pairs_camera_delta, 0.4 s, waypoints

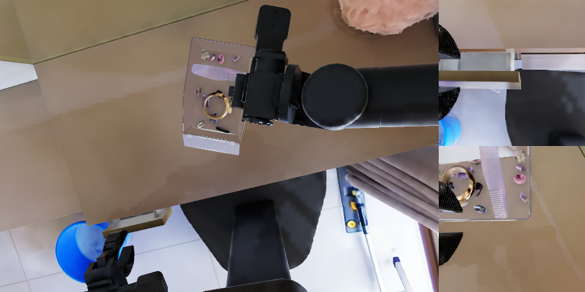R 59 -93 761, -2 -6 100, 99 16 3, 24. L -217 222 873, 2 -35 94, 27 91 33, 33. Camera 855, -8 15 -99

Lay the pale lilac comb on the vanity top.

R: position x=+0 y=+0 z=-9 rotation rx=+0.7 ry=-0.1 rz=-1.9 grip=+2 | L: position x=+0 y=+0 z=+0 grip=-1
